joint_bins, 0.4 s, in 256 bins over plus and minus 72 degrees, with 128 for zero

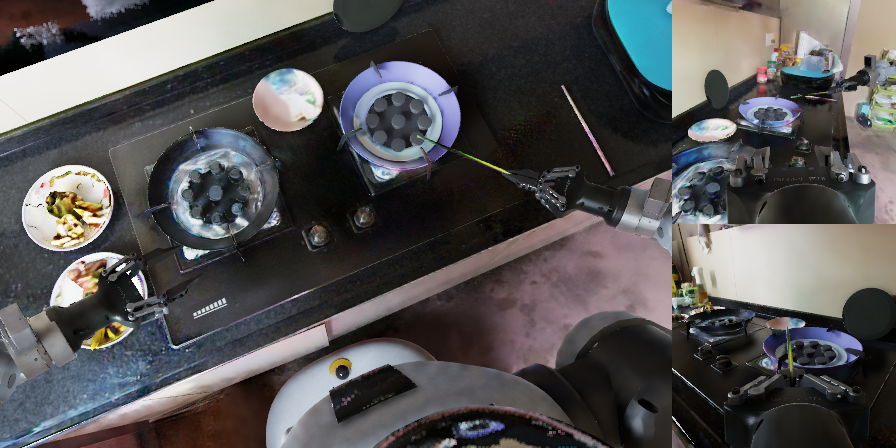R joints -120 46 64 96 44 15 -58, 305 -393 111, 73 63 -26, 65 -76 -1, 2. L joints 137 -2 -67 -110 -65 -13 48, 349 161 203, 21 -93 -32, -97 -25 9, 56. Camera 112 21 952, 26 -11 -96, -40 -92 0

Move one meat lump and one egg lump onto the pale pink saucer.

141 113 110 138 125 124 124 0 156 188 122 157 105 91 133 65
